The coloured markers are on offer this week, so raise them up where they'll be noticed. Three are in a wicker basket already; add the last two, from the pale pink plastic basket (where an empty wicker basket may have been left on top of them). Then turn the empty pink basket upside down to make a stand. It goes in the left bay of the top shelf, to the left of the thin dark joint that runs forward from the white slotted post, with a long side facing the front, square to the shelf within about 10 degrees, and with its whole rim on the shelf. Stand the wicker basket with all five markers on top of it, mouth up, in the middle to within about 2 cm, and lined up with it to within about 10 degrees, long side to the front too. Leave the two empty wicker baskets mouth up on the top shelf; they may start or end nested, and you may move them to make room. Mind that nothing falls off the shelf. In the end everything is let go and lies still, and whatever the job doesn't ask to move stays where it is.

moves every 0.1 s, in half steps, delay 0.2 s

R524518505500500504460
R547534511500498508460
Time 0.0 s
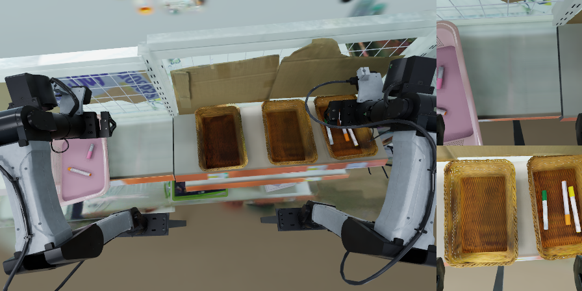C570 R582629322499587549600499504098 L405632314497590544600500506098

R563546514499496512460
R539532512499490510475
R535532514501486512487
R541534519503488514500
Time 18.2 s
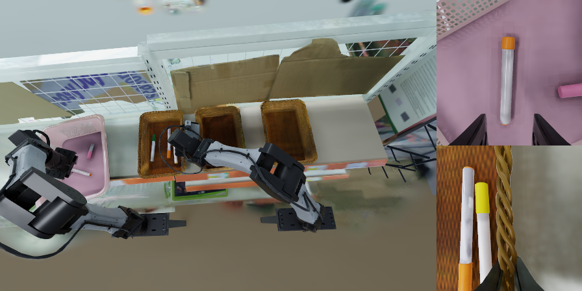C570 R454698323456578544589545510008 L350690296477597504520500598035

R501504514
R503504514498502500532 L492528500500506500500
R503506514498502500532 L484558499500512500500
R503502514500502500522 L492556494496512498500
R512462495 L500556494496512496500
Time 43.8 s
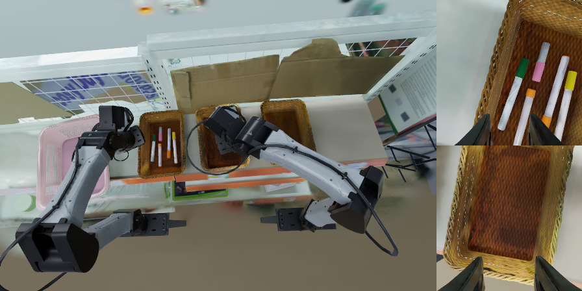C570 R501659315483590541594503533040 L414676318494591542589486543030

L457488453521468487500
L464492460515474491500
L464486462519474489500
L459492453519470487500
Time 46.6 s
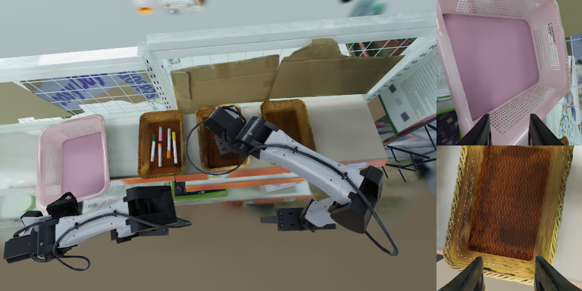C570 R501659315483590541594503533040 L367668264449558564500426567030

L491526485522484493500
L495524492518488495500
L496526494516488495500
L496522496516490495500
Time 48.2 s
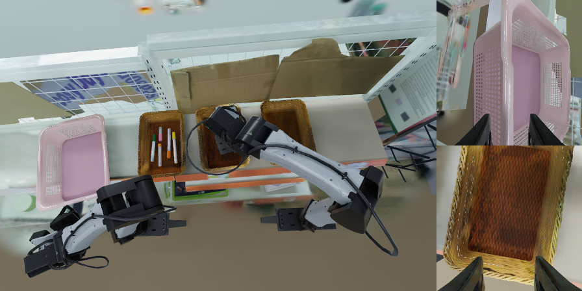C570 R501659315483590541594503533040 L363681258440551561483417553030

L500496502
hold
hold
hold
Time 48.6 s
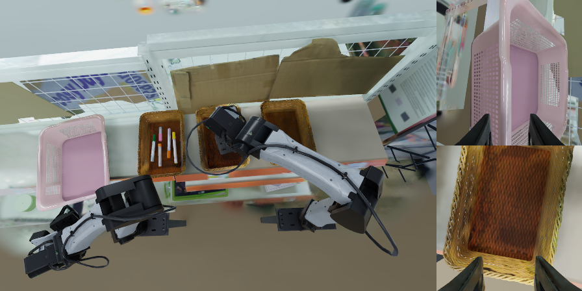C570 R501659315483590541594503533040 L363680258440550562483416552030

hold
hold
L495514514
L491524523
L496530532502502494500
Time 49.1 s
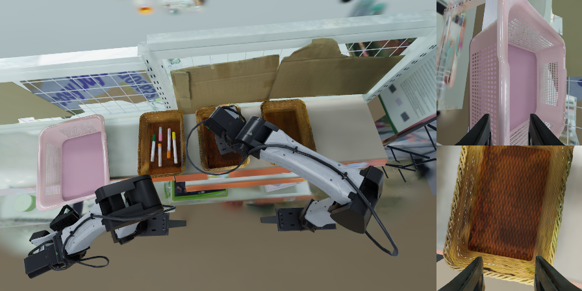C570 R501659315483590541594503533040 L362680258438549562486416552030

L498528528503498490500
L497524524503496490500
L497522520501496488500
L499520516501494490500
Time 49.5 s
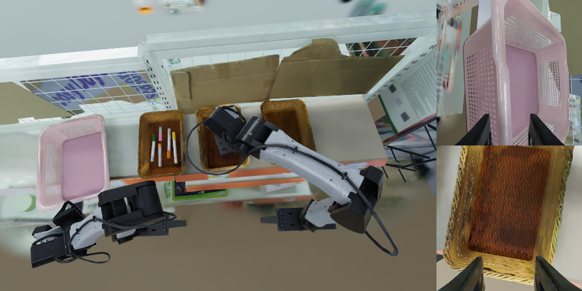C570 R501659315483590541594503533040 L360684263439547564489415552030

L497518514498494492500
L497520514498494492500
L495516512498496494500
L498514508498496494500
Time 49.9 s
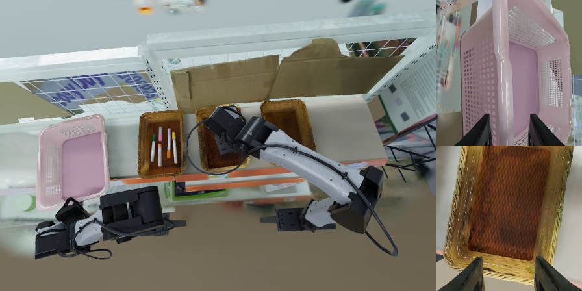C570 R501659315483590541594503533040 L360686266440547564488415551030

L500514506498496492500
L500510502498496494500
L498508502498496496500
L500506500
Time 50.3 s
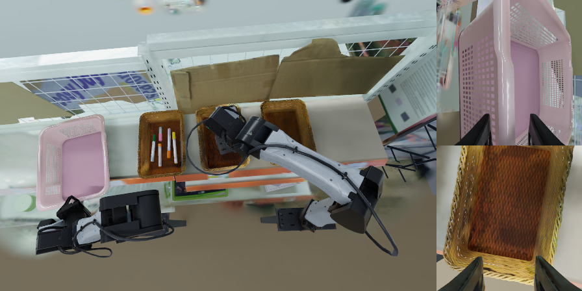C570 R501659315483590541594503533040 L360687267440548564486415550030

L500506502
L500504500
hold
hold
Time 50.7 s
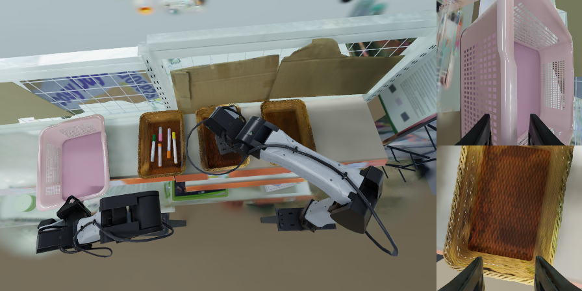C570 R501659315483590541594503533040 L360688267440549563484415551030

hold
hold
hold
L500498502500500500470
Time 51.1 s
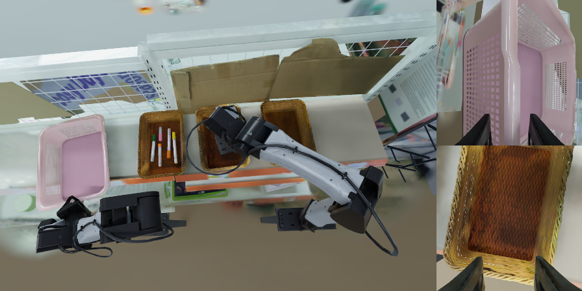C570 R501659315483590541594503533040 L360688266440550562484416551030

L500500500500500500470
L500498500500500500489
L498492504502502502489
L498492504502502502490
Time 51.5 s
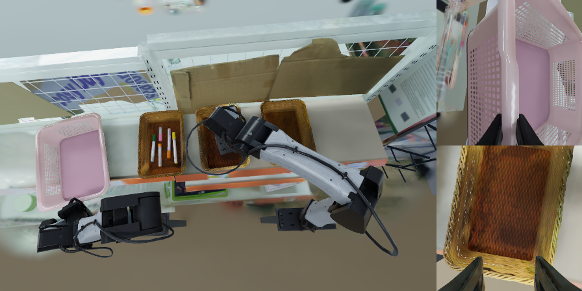C570 R501659315483590541594503533040 L360689266440551561482417552012

L498492504
L494448504494502500490
L490402503486504497490
L466368506474504502490
L437346508463506512490
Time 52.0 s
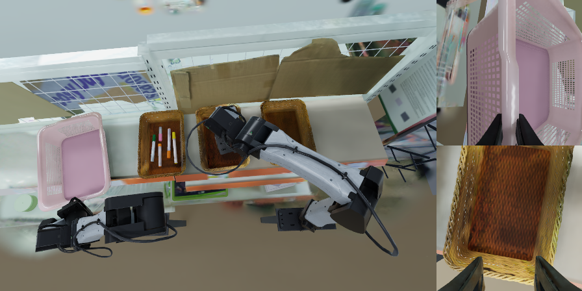C570 R501659315483590541594503533040 L363686268445557562476419553011

L427350516457508511490
L427366518454508505490
L431382516451510507490
L435388514451514511490
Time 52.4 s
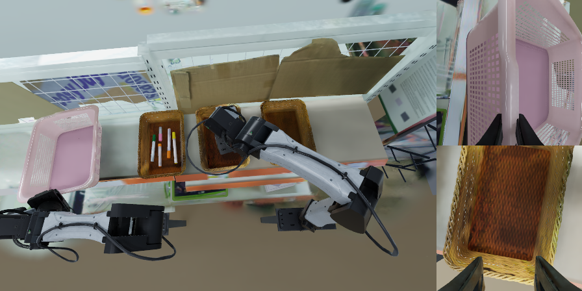C570 R501659315483590541594503533040 L355663272452569554479431569011

L447396513453520513490
L455404513453524513490
L463414514457528515490
L467422514459532518490
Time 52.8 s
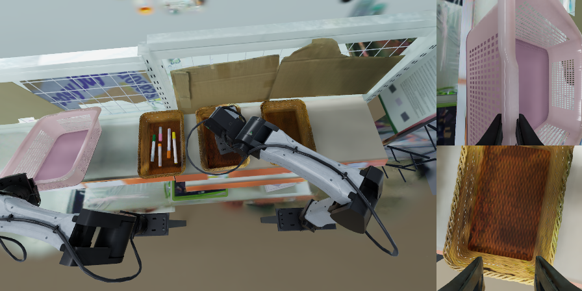C570 R501659315483590541594503533040 L350648276460581542486449585011

L473432514461536520490
L477440517463538520490
L481448515465540520490
L483454515465542520490
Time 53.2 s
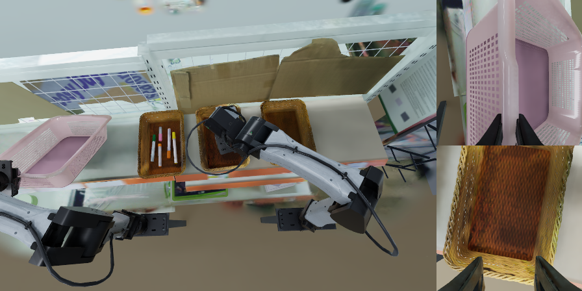C570 R501659315483590541594503533040 L348639280465588533504466594011

L485458513467544520490
L485462513467544522490
L485464511469544522490
L487466509471546522490
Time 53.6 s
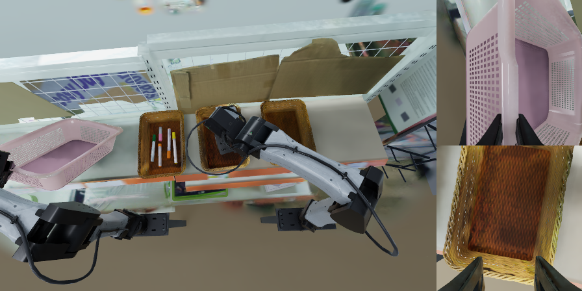C570 R501659315483590541594503533040 L349634283468591527527481594011

L488470507472546524490
L490472505472548524490
L492474505472548524490
L490474505472548524490
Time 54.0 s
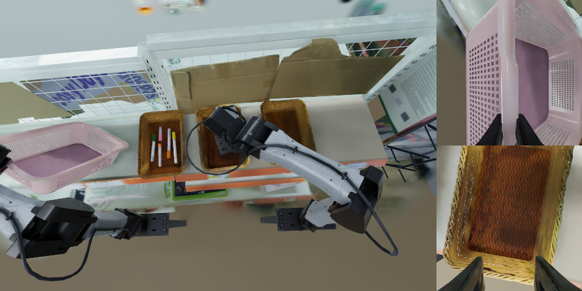C570 R501659315483590541594503533040 L349630286467591525549494587011

L485474509474548526490
L485474511474548526490
L483472513476548529490
L481472515476548529490
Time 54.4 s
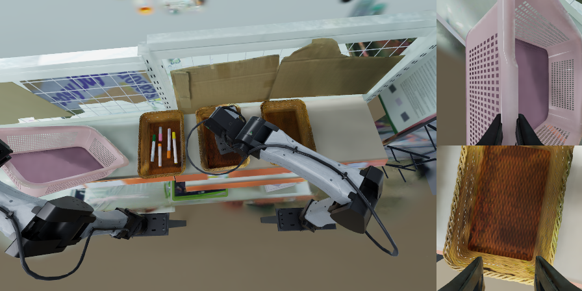C570 R501659315483590541594503533040 L350627288464590524568508573011

L479470519476548531490
L474470524478548533490
L470470526480546535490
L468468526480544537490
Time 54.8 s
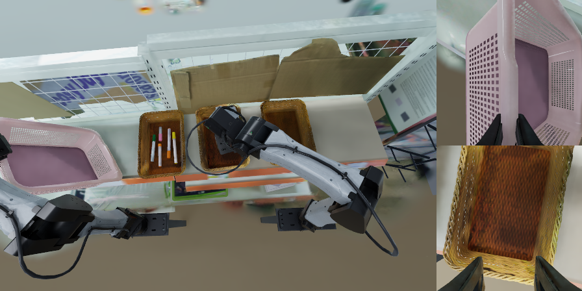C570 R501659315483590541594503533040 L349624291461588526582521553011

L466470528479542541490
L464472528479540543490
L462478528479534545490
L467492522475530545490
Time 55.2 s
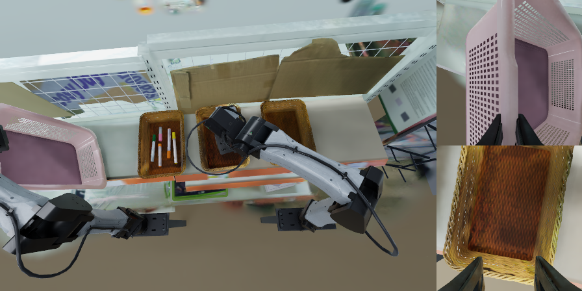C570 R501659315483590541594503533040 L345620298452581533587538533011

L467498518477524549490
L469494512479520553490
L467496508481514555490
L466502506481508555490
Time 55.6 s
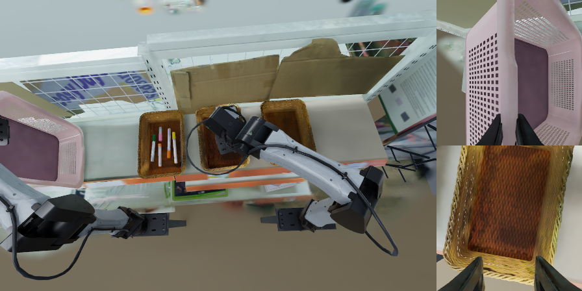C570 R501659315483590541594503533040 L339622306441572537580557517011

L464514502479502553490
L466518494479498547490
L471520488480494539490
L479512481482492527490
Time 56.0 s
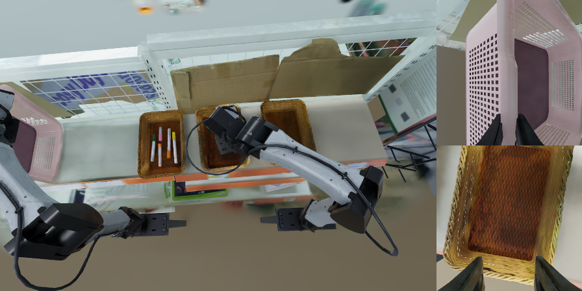C570 R501659315483590541594503533040 L334625312427555540563577511011

L481508481485492523490
L481506483489492523490
L481504485491492523490
L485504487491492519490
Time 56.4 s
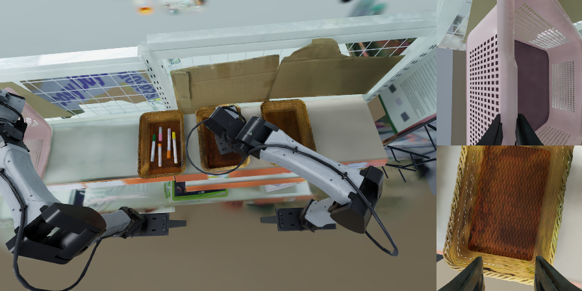C570 R501659315483590541594503533040 L331628313421548538554584508011

L487500487491492519490
L487500487493492520490
L485500487493492520490
L489494485493492516490
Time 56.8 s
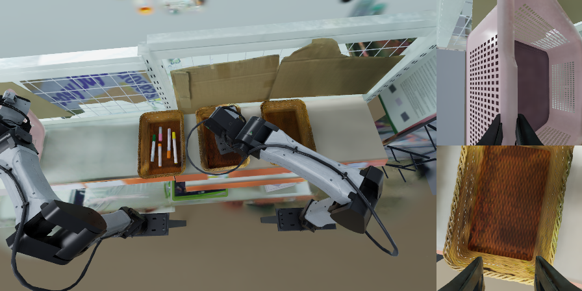C570 R501659315483590541594503533040 L329631314418542538548588506011

L493490484493492512490
L493486484493492510490
L493484482495492510490
L493484482495492510490
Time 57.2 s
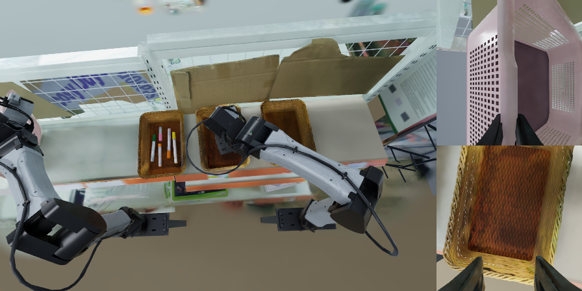C570 R501659315483590541594503533040 L328632314417540538545589505011

L493484482495492510490
L495482484498492508490
L497482488498494508490
L498484492500496506490
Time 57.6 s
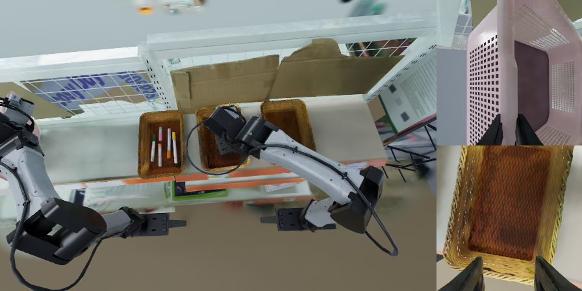C570 R501659315483590541594503533040 L328632313415540535544590504011

L500488496
L500496500
hold
hold
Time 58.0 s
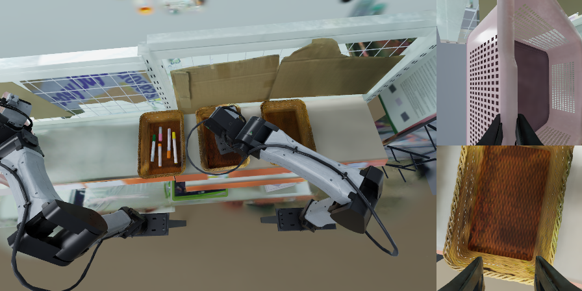C570 R501659315483590541594503533040 L327630312413537533541591504011

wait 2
L517520511501502510490
L531538518501502518490
L531542512497502512490
L524546505491498509490
L516538501495496514490
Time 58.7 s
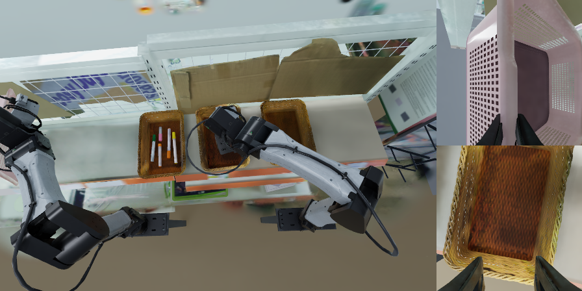C570 R501659315483590541594503533040 L331634316412530537534594506011

L520532505495496514490
L514530501494496508490
L508524500494496506490
L504520500496496506490
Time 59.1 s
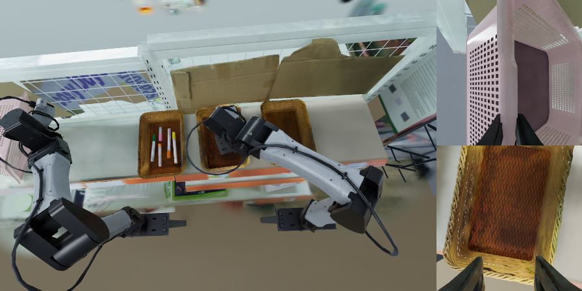C570 R501659315483590541594503533040 L334639317410523537527596505011

L504524504496498504490
L504530506494498502490
L504532508494498500490
L501536510492498500490
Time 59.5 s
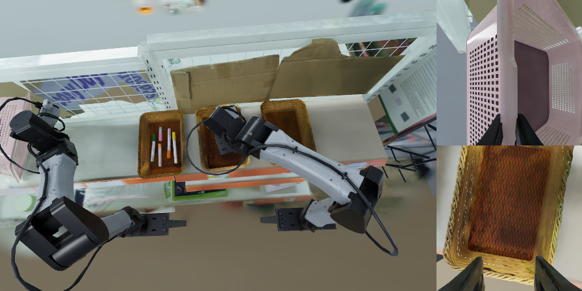C570 R501659315483590541594503533040 L336639318409519536523597507011

L499540510492498500490
L498540508490498497490
L498536506490498495490
L496530504492500496490
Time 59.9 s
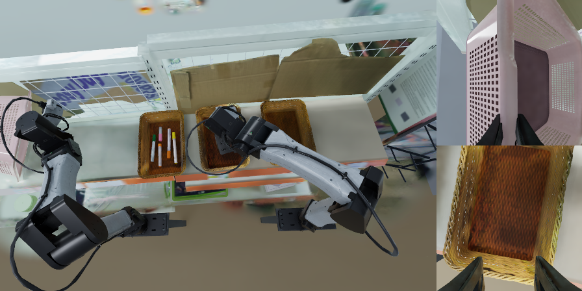C570 R501660315483590541594503533040 L337641319408517536521598507011

L496528504492500496490
L496528504492500496490
L496528504492500496490
L496524504494500496490
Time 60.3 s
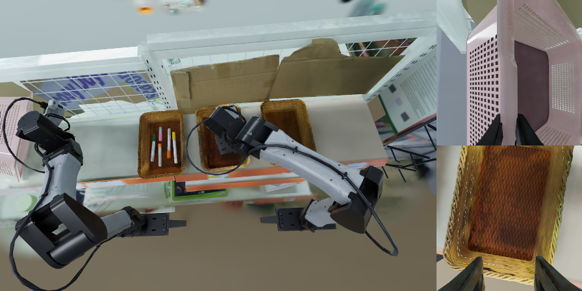C570 R501660315483590541594503533040 L337641319408517536521598507011

L498518502
L498508500
L500506500
L500506500
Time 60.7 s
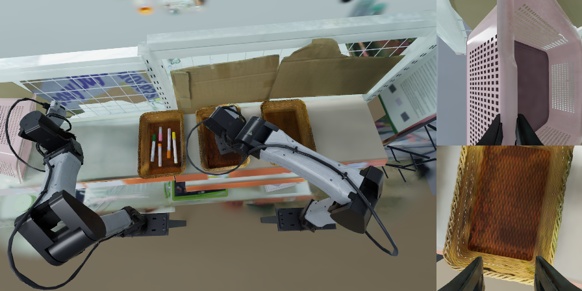C570 R501660315483590541594503533040 L336643319408519535522598504011

L500506500
L500506500
L500504500
L500506500
L500504500
L500504500
L500504500
L500504500
L500504500
L500504500
hold
L500504500500500500514
L500502500500500500510
L500502500500500500507
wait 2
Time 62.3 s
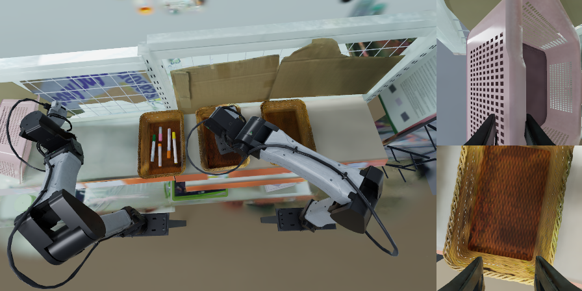C570 R501660315483590541594503533040 L336645319408520535523597503021

hold
L524514503500498496500
L548532509498498492500
L563540514499496490500
L560542508503494490500
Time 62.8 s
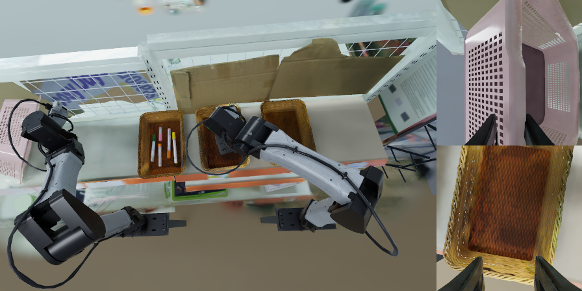C570 R501660315483590541594503533040 L339648320409523535525597501021

L554544501506492492500
L550554497505492490500
L546564497505492490500
L542570499504492492500
